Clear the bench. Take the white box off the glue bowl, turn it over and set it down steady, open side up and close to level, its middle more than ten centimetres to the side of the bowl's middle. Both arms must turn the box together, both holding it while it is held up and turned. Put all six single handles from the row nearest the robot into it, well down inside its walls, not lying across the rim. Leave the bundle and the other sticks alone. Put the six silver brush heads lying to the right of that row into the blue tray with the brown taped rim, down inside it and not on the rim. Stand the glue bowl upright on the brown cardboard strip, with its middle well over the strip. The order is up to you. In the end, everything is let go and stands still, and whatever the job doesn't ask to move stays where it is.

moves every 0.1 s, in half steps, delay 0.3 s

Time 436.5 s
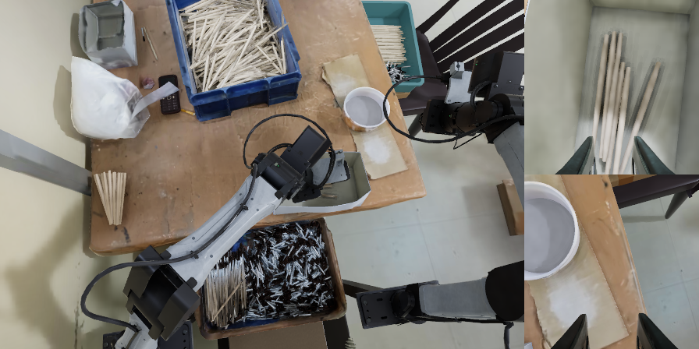C573 R601654329505589545599501487032 L534671296544588520525509404026

L421446486498464491500
L421442486499464492500
L420444483499464492500
L422448484499466492500
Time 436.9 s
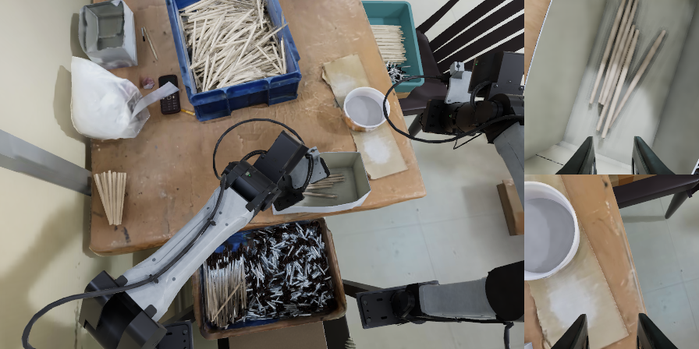C573 R601654329505589545599501487032 L521666293540589523543504410026

L418450483501468492500
L416454481501472494500
L420456479501476494500
L444464484501484496500
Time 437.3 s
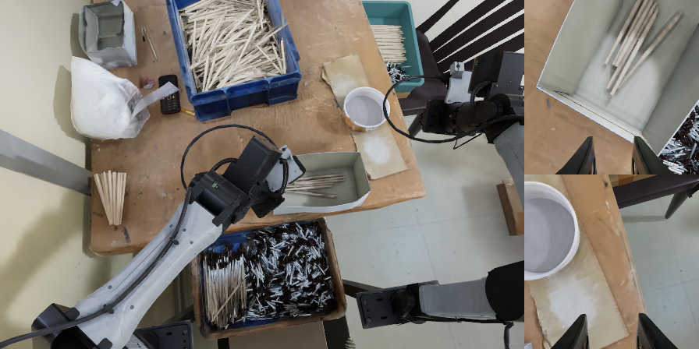C573 R601654329505589545599501487032 L509661289538588528558501418026

L452470483501490496500
L456474484
L454474484
L462472485
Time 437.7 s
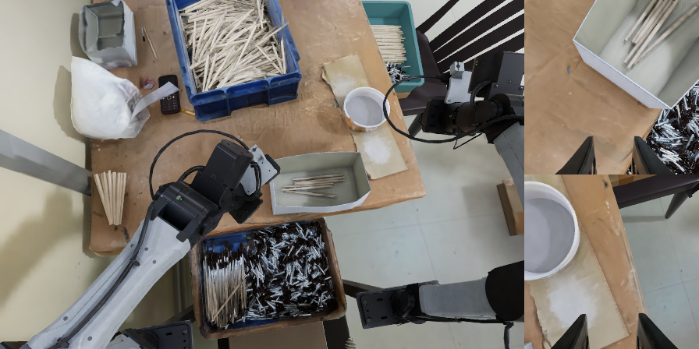C573 R601654329505589545599501487032 L498657287536588531567499426026

L470474484
L477478484502506498500
L481478484503506496500
L481478484503506496500
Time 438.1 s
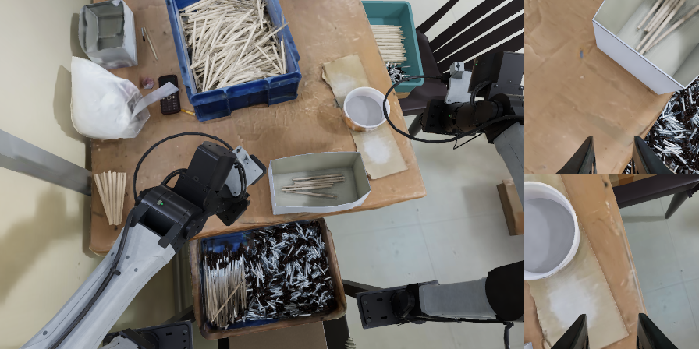C573 R601654329505589545599501487032 L491655286534588533570499429026

L481478484503506496500
L482478485503506496500
L488480486503506496500
L492482486503506496500
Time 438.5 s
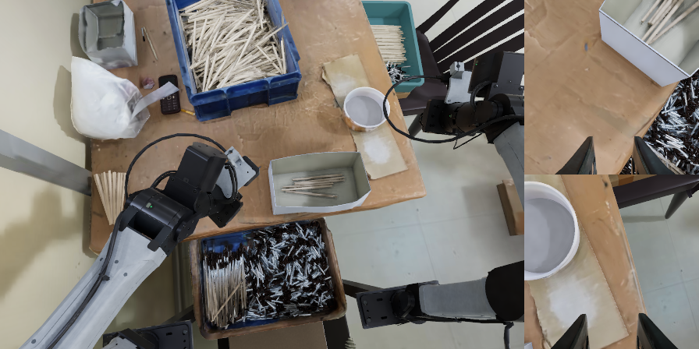C573 R601654329505589545599501487032 L488655285534588533570499429026

L496484487503506496500
L496484487503506496500
L496484489503504496500
L496482489503504496500
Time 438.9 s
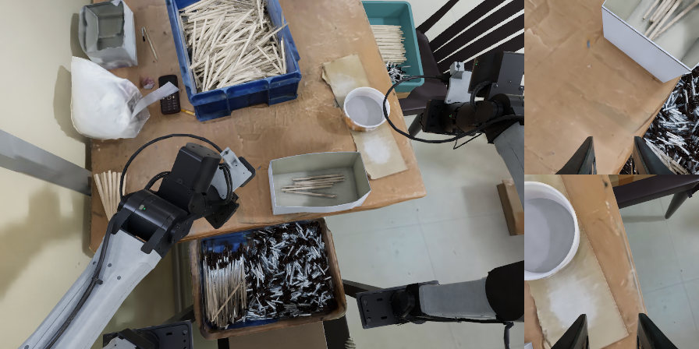C573 R601654329505589545599501487032 L487654285534588533570500428026

L498482491503504496500
L498482491503504496500
L498482491503504496500
L498482491503504496500
L498482491503504496500
L497484493
L499490496
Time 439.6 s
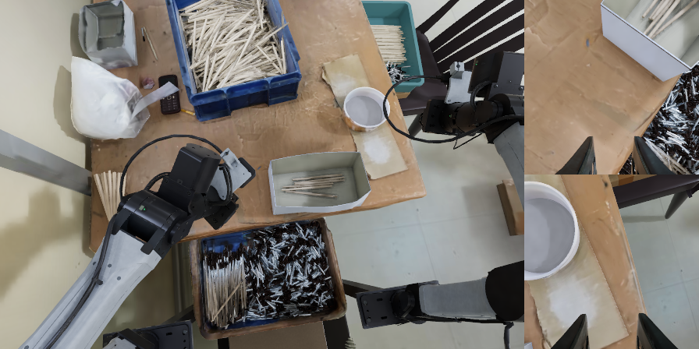C573 R601654329505589545599501487032 L487654284534588532570500428026

L499498496
hold
hold
hold
